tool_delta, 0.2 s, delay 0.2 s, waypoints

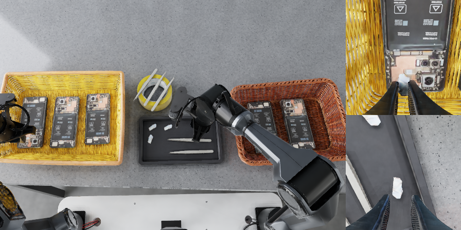R 87 820 286, -7 99 9, 34 -6 94, 22. L -429 805 233, -1 100 2, 100 1 5, 11. Camera 861, 1 94 35, 100 -1 0

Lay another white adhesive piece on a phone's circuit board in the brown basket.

R497495484501500499499 L504496494501502500494
